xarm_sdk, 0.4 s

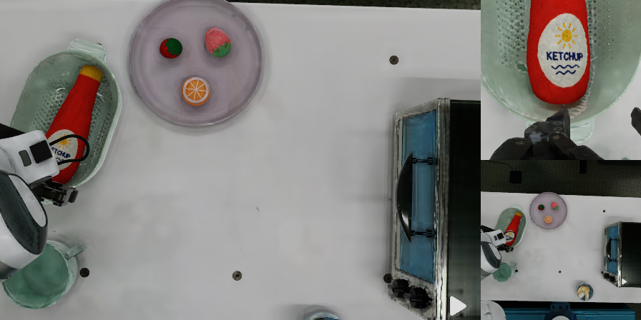R 494 333 133, -3 -5 -100, -32 -94 6, 55. Camera 503 21 1061, 4 -2 -100, 2 -100 2
arm.set_servo_cartesian([494.1, 333.0, 133.2, 176.6, 0.8, -18.9])
arm.set_gripper_position(564)

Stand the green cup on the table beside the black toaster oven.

arm.set_servo_cartesian([436.6, 373.5, 139.3, 176.5, -0.3, -19.9])
arm.set_gripper_position(562)
